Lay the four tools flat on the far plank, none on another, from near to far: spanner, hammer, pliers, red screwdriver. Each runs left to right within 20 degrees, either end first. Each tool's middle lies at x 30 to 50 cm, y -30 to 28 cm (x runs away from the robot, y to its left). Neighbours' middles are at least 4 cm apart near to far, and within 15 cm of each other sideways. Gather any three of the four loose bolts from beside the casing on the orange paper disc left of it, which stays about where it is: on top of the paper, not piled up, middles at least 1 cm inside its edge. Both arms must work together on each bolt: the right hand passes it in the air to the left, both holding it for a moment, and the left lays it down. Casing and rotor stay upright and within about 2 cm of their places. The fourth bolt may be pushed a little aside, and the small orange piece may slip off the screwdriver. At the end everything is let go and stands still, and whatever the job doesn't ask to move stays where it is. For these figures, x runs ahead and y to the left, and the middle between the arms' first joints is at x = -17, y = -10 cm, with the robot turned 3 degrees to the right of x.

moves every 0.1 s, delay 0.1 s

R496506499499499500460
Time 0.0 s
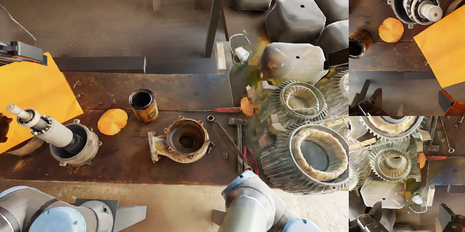C565 R600586319502588548400500504087 L415587329499588548400497503087

R491511497498498500460
R479526494495495499460
R470537491493493498466
R460550488491490498482
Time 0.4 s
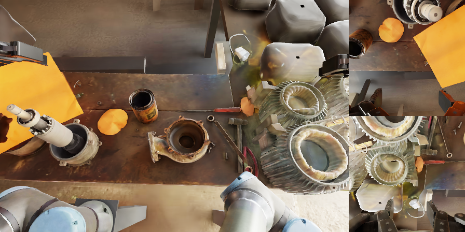C565 R594595317500590543400501499047 L415587329499588548400497503087

R457555487491490498489
R455558486490489498500
R455558486490489497500
R455558486489489497500
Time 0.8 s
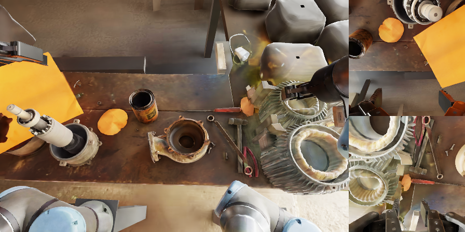C565 R578615312498595532401503485036 L415587329499588548400497503087

R455559487490489497500
R460562488489489498500
R464565489489489498500
R473569491489489498500
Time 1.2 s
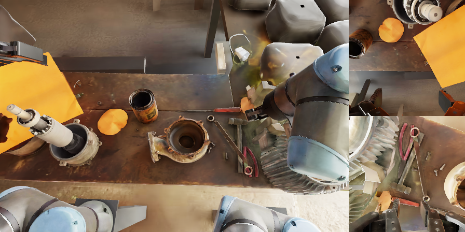C565 R563637308497598518404503471036 L415587329499588548400497503087

R478571493489488497500
R488567495490489497500
R493562497491490498500
R498550498493493499500
